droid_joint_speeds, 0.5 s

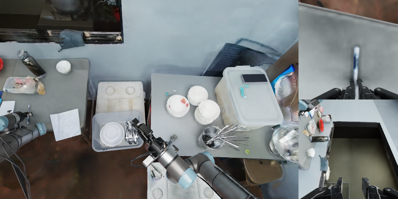R joints 109 -84 134 -229 -69 90, 436 -2 403, 76 65 0, 0 0 100, 39. L joints 109 -33 94 -184 -96 8, 700 752 -98, 55 7 -83, -15 99 -1, 7. Camera 173 8 1143, 45 -9 -89, -5 -100 8

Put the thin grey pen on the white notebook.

[0.00, 0.00, 0.00, 0.00, 0.00, 0.00, 0.55, 0.00, -0.16, 0.04, 0.12, 0.01, 0.00, 1.00]
